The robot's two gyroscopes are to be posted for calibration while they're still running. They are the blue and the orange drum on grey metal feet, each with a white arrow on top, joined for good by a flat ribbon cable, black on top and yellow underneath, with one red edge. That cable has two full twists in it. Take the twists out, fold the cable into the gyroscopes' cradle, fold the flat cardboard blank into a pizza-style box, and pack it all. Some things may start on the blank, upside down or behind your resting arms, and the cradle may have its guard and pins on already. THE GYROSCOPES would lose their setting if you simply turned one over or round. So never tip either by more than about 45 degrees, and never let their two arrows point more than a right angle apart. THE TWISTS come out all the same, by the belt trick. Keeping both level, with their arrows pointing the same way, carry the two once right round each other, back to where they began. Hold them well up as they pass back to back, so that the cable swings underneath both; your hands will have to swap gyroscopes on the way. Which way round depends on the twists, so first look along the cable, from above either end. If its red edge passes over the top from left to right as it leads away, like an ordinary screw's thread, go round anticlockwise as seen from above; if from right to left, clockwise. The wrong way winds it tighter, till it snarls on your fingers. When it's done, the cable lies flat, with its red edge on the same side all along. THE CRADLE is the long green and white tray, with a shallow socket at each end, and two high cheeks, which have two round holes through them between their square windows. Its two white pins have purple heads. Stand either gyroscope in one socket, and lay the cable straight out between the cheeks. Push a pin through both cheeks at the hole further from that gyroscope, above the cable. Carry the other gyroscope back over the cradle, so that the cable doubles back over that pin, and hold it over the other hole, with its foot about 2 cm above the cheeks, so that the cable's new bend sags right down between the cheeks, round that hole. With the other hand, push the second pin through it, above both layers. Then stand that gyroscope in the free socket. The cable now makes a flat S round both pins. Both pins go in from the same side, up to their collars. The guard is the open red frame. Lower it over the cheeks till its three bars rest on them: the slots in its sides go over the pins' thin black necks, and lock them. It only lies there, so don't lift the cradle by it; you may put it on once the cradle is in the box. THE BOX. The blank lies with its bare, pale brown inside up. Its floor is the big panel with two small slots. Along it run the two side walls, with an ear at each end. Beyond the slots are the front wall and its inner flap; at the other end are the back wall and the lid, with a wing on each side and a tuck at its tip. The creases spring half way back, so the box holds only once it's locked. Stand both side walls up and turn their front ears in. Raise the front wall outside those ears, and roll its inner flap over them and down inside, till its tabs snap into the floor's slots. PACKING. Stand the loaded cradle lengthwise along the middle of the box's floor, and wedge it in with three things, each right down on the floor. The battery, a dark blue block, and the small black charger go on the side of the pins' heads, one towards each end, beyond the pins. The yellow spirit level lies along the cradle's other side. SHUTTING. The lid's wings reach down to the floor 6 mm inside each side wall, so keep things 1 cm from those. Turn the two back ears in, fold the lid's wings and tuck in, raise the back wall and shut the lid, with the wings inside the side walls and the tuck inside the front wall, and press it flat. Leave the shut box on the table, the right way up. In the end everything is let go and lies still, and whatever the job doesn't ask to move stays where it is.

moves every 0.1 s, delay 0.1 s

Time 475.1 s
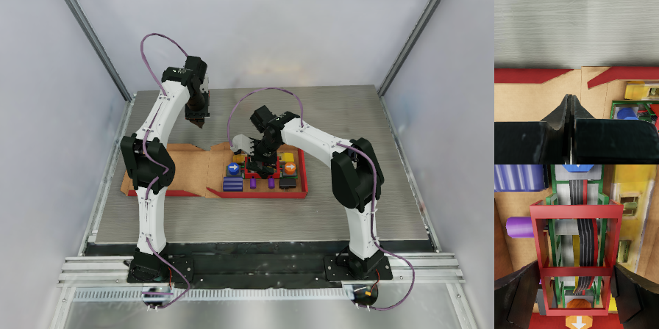C560 R513699361461592499502502600071 L459677396501593536600500498000

R498511501
R498511501
R499511501
R499509501
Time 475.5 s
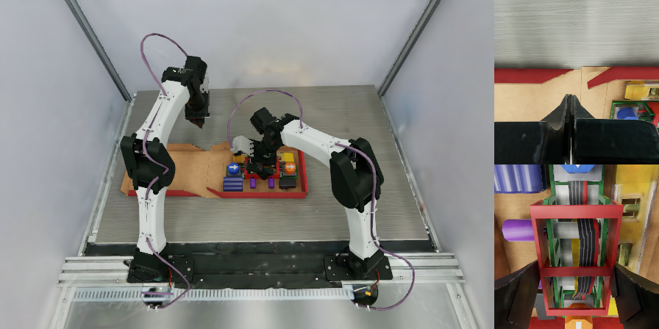C560 R513701361461592500502501600071 L459677396501593536600500498000

R499507501
R499505501
R500505501
R500505501
R500505501
R500504501
R499504501
R500504501
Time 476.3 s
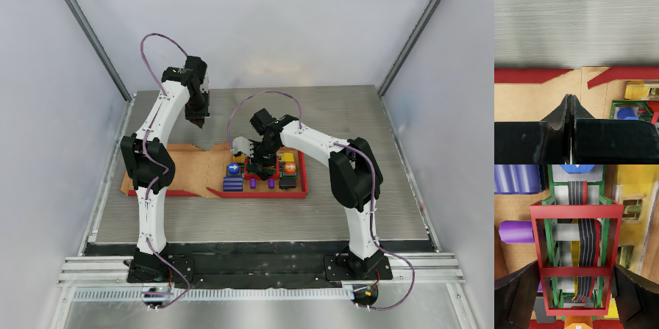C560 R513702361461592499502501600071 L459677396501593536600500498000

R500503501
R500503501
R500503500
R499503501
R500503501
R500503500
R500503500
R500503500
R500503500
R500503500
R500503501
R500503501
R500503500
R500503500
R500503501
R500503500
R500503500
R500503501
R500503500500500500514
R500503500500500500513
R500503500500500500513
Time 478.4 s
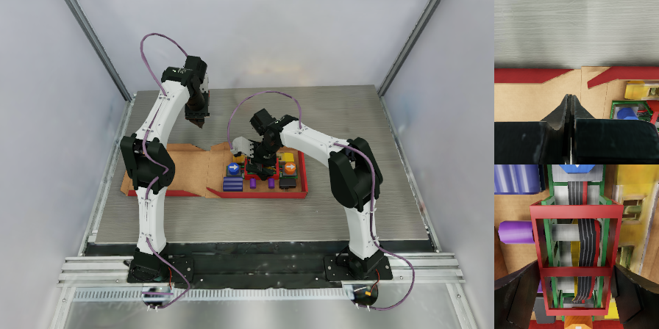C560 R513702361461592500502501600082 L459677396501593536600500498000

hold
hold
hold
hold
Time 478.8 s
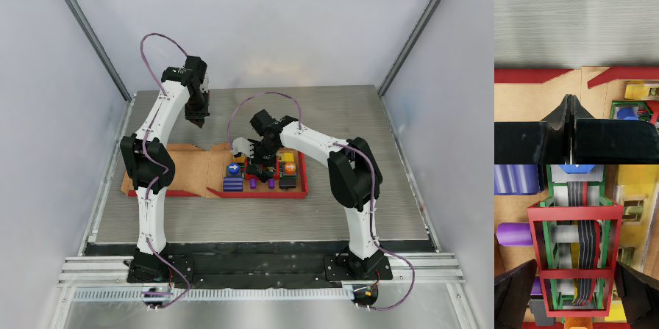C560 R513703361461592500502501600083 L459677396501593536600500498000

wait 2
R500480500
R500459500
R499440501
R499428501
R503448495
